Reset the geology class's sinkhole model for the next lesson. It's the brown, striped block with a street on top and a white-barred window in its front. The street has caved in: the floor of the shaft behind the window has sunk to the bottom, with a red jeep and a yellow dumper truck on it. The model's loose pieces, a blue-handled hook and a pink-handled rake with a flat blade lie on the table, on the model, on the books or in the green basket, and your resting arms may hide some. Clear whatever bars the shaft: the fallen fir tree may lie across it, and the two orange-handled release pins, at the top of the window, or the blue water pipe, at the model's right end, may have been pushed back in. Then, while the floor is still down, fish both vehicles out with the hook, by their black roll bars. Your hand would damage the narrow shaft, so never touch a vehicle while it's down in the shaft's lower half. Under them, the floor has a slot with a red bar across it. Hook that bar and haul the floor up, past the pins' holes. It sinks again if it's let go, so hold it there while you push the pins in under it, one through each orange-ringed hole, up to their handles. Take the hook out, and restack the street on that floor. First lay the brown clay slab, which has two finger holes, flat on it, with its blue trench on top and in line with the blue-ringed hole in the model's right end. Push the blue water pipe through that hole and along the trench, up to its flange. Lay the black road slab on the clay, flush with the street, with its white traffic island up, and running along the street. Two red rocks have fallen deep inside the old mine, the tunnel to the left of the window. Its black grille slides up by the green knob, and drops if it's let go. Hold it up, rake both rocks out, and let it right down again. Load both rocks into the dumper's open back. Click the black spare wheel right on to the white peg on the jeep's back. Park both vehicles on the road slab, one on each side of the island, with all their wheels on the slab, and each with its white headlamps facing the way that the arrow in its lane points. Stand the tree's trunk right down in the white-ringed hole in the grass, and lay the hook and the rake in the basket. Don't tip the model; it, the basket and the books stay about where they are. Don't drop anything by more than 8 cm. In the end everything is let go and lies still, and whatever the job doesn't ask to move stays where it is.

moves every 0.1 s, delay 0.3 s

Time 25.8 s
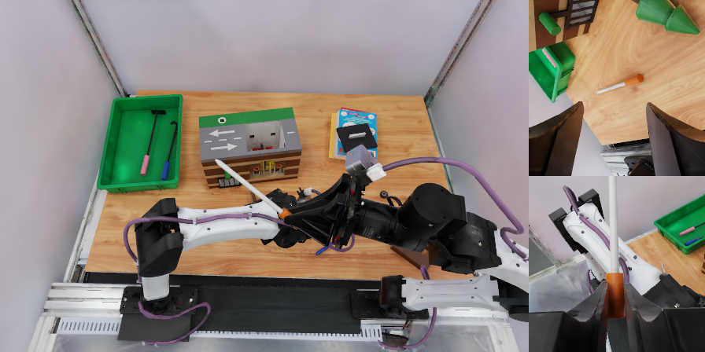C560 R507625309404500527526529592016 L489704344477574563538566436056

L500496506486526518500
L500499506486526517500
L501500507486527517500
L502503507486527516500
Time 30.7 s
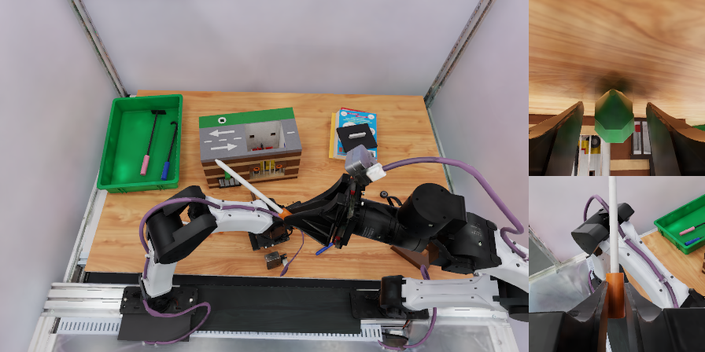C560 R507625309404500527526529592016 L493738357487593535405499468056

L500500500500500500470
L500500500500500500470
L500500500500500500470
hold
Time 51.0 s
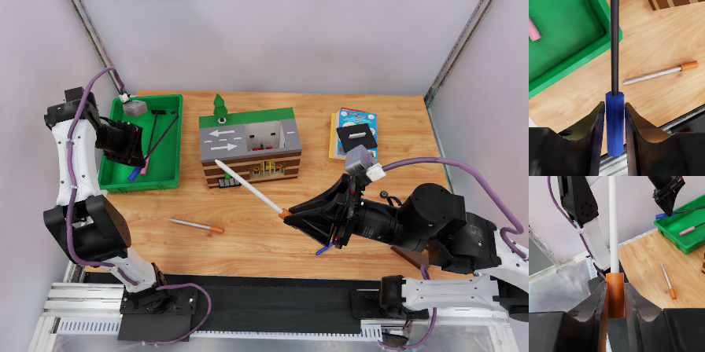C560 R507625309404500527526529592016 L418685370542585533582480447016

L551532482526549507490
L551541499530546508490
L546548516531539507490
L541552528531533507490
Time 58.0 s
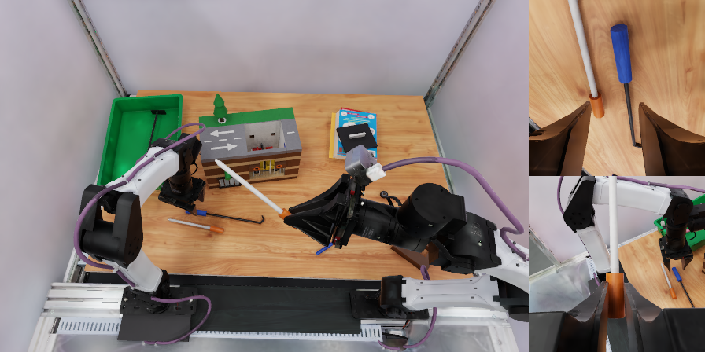C560 R507625309404500527526529592016 L447725360488599500525504597042

L496492510504496502500
L496492509504497502500
L497492508503498502500
L497495504
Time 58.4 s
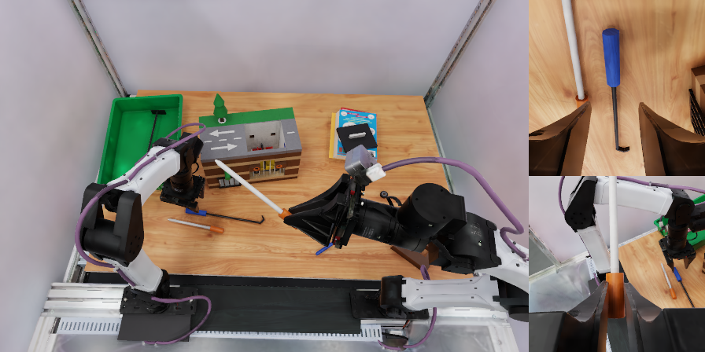C560 R507625309404500527526529592016 L447725362487599501520501598042

L498497501
L498499498
L498500497
L499500497
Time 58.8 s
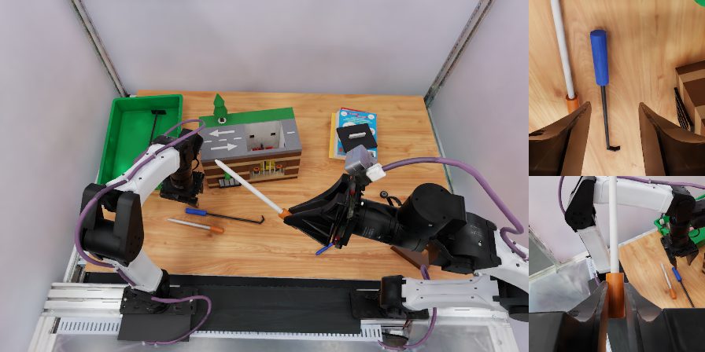C560 R507625309404500527526529592016 L447723364485599505518498598042

hold
hold
hold
hold
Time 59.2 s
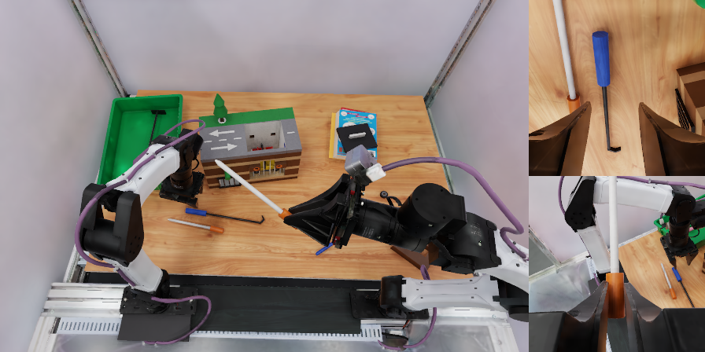C560 R507625309404500527526529592016 L447723364485599504518499598042

hold
L498509497
L495517495
L492529492500499500500
L489537490
L491535493
L494531499
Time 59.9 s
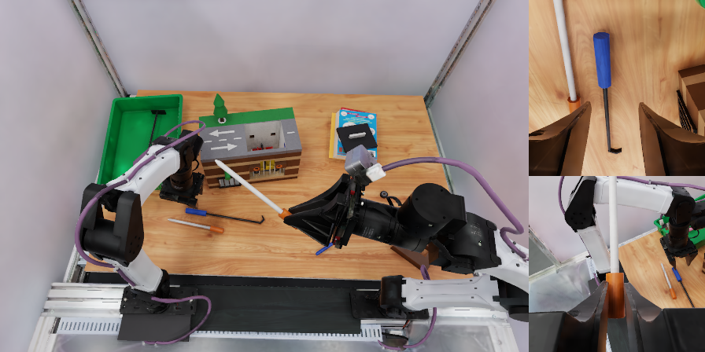C560 R507625309404500527526529592016 L446726362484599503518500598042

L498526502
L499524502
L498519500
L498514498
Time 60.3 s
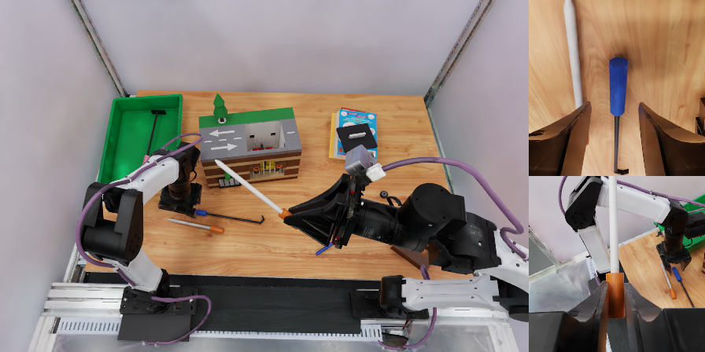C560 R507625309404500527526529592016 L444734361485599503516499599042

L498510497
L498509496
L497509494
L497509494
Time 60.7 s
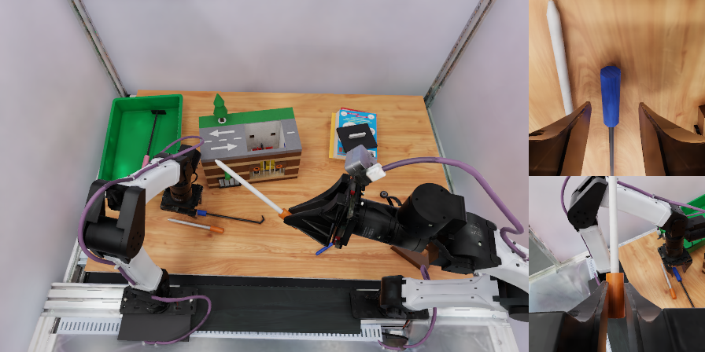C560 R507625309404500527526529592016 L444736362485599505516497599042

L497508495
L499505497
L500502499
hold
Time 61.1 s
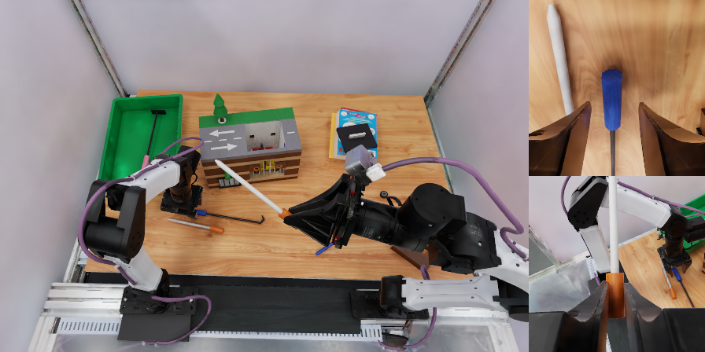C560 R507625309404500527526529592016 L443738361485599504517499599042

hold
L500500499499500500460
L500500499499500500460
L500500499499500500473
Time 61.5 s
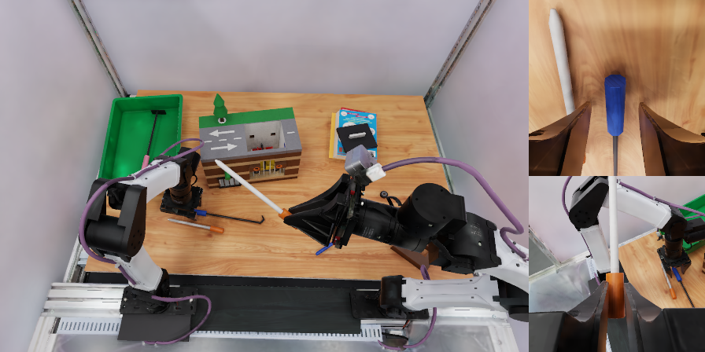C560 R507625309404500527526529592016 L443738361485599504517499599042

L500500499499500500486
L500500499499500500486
L500500499499500500486
hold
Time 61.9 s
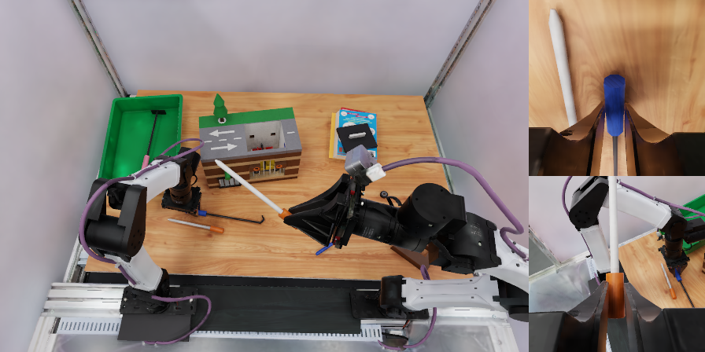C560 R507625309404500527526529592016 L443738361485599504517499598015

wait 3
L500487500
L500475500
L501457507509508499490
L502442517520516498490
L501432522531524499490
L501428526538530501490
L498430524540532506490
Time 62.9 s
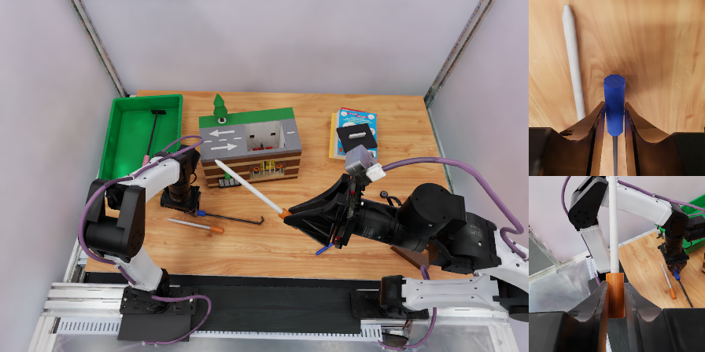C560 R507625309404500527526529592016 L443732360485599505522498598015

L497434521541532510490
L495435517542531515490
L494431516544529517490
L491426509545524521490
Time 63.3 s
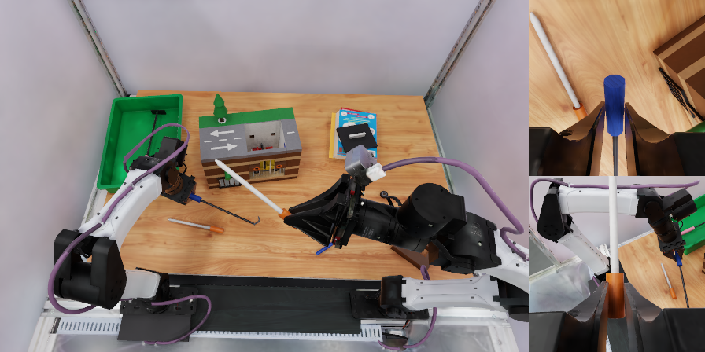C560 R507625309404500527526529592016 L443711364491590542548467581015

L489421503546520524490
L488416497547515528490
L486413494547511529490
L488410497545507530490
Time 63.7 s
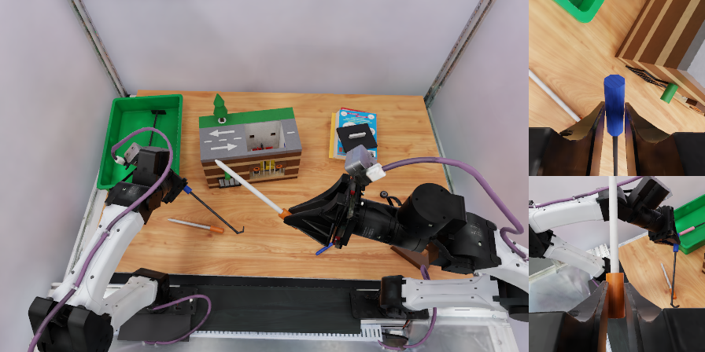C560 R507625309404500527526529592016 L440693364494566575572451549016

L488407500544505529490
L493405509541502527490
L497402514539501525490
L505400523534500521490
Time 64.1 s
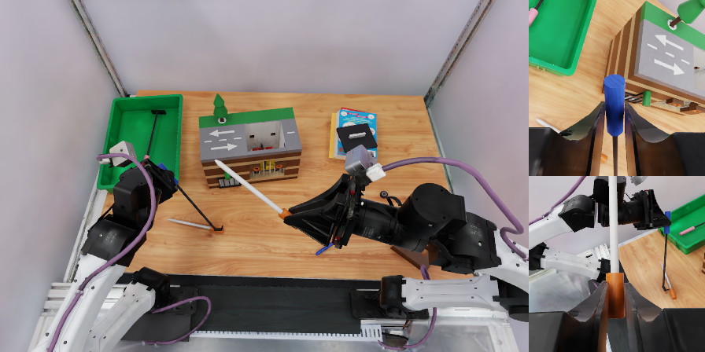C560 R507625309404500527526529592016 L437670360493529595590460519016

L511395529531500517490
L519397537527499512490
L525403540523499508490
L536419539519498504490
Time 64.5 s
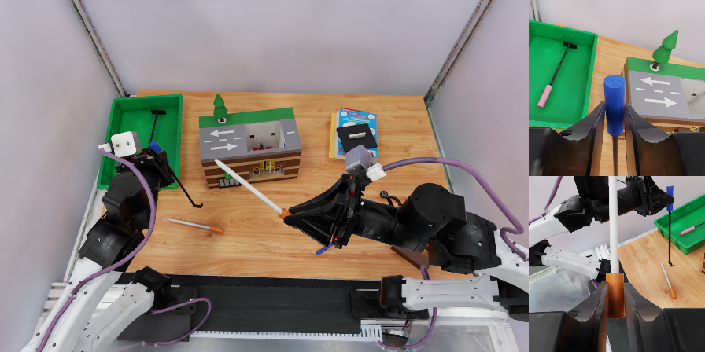C560 R507625309404500527526529592016 L438652367492505600598483509016

L543430538516498502490
L550444535515497500490
L551452532513496499490
L553457526513495497490
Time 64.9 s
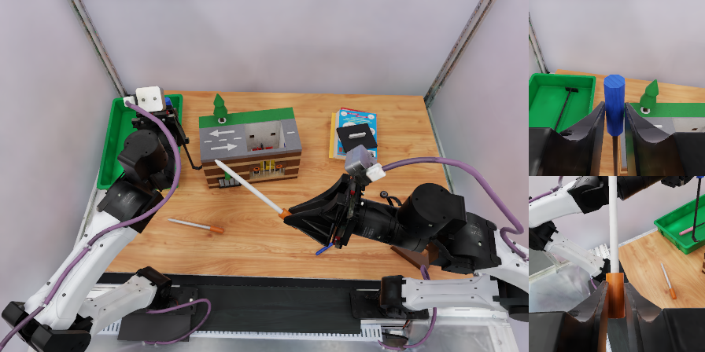C560 R507625309404500527526529592016 L451637384492497600600497508016

L555461523512495495490
L555469517512496495490
L555476513511496494490
L540485505510496493490
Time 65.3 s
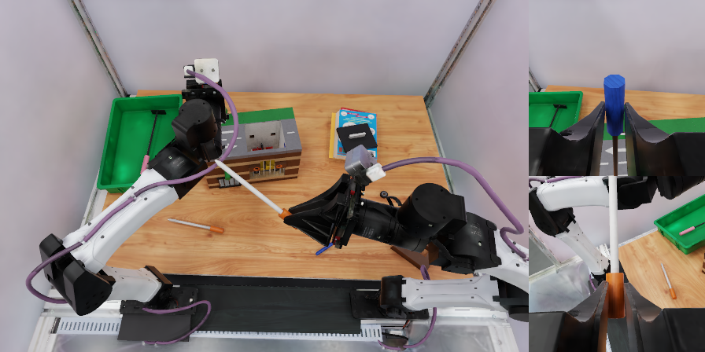C560 R507625309404500527526529592016 L471635396491496600599506509016

L527490500510497491490
L509489496510498490490
L499488494510498489490
L498488494509500490490
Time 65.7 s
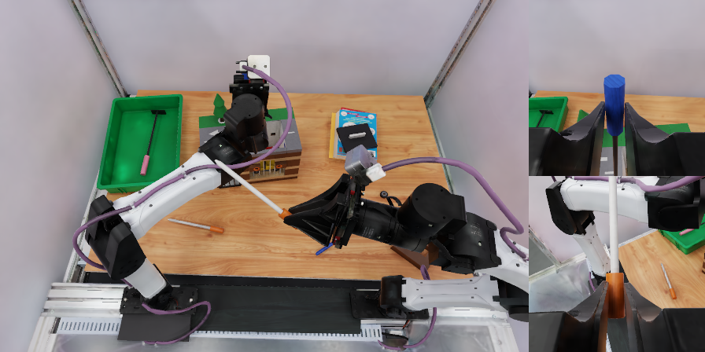C560 R507625309404500527526529592016 L489641402490495599599512511016

L499488494508501492490
L500482494508502492490
L500481494507502492490
L500482494506502492490
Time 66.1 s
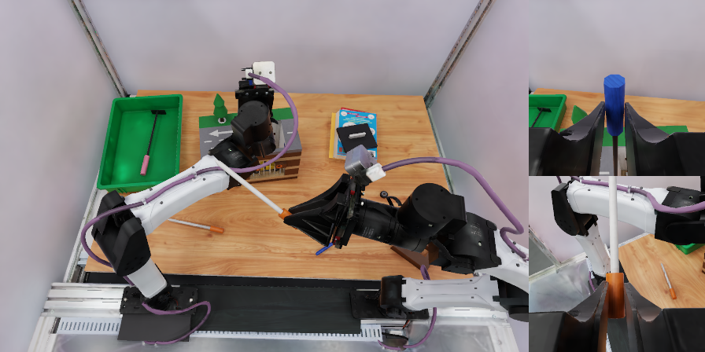C560 R507625309404500527526529592016 L488643402486492599599509515016

L501483494506502493490
L501484494506502493490
L500485494505502494490
L499487495504501495490
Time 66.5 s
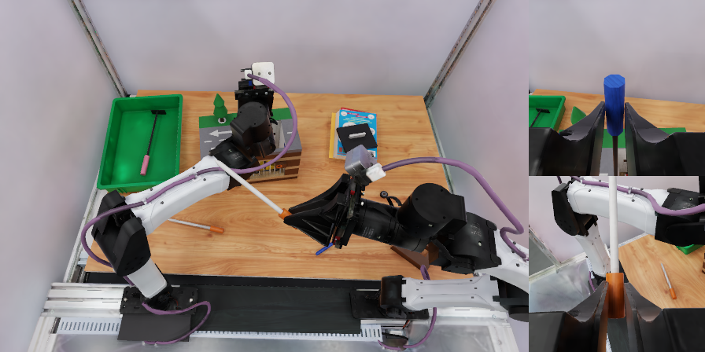C560 R507625309404500527526529592016 L488642402486491599599507515016

L498489497503501497490
L499494498
hold
L502502501
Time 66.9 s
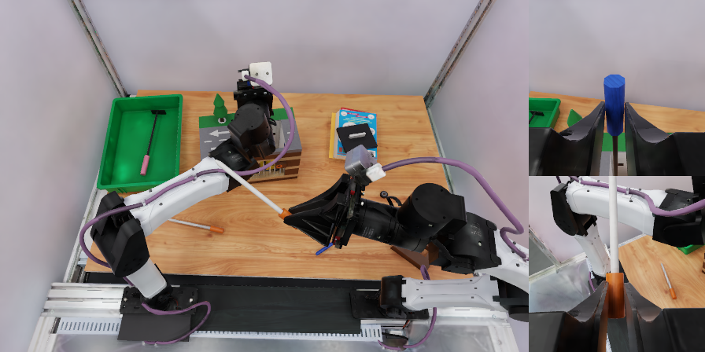C560 R507625309404500527526529592016 L488638400486487598599501514016

L502504501
L502504501
L502504501
L502503501
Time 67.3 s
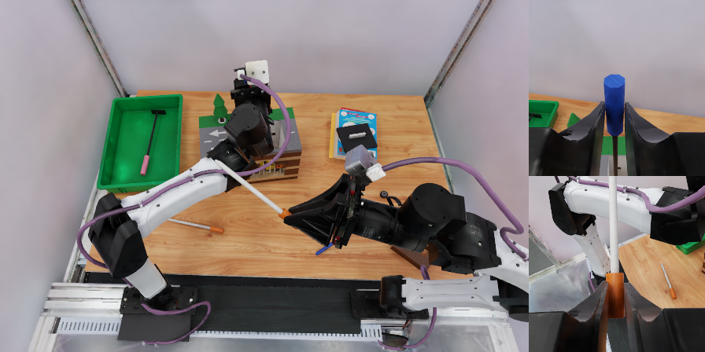C560 R507625309404500527526529592016 L488637400486486598599500514016

L502502501
L502502501
L502502501
L502502501
L501502501
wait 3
L501511500
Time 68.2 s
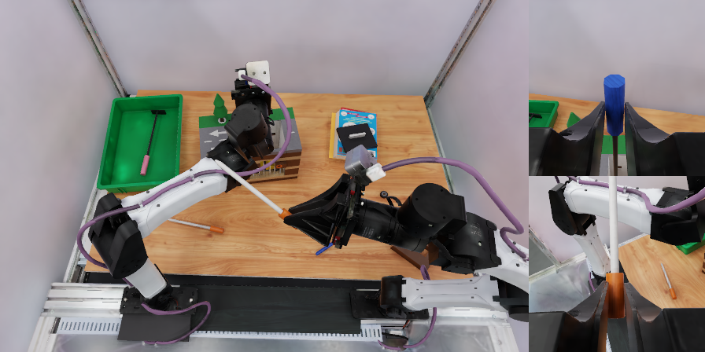C560 R507625309404500527526529592016 L488638400487487598599501513016

L501521500
L501533499
L501536498
L501533497502500497490
L501530498503499496490
L501527499503499495490
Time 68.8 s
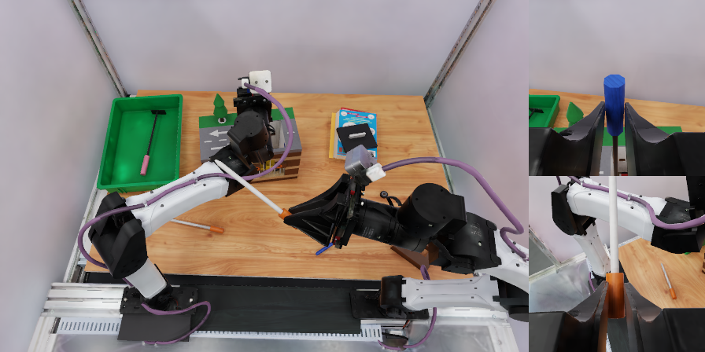C560 R507625309404500527526529592016 L488648400488489599599505513016

L501526500503499495490
L500525500503499496490
L500522500503499496490
L500517500503499496490
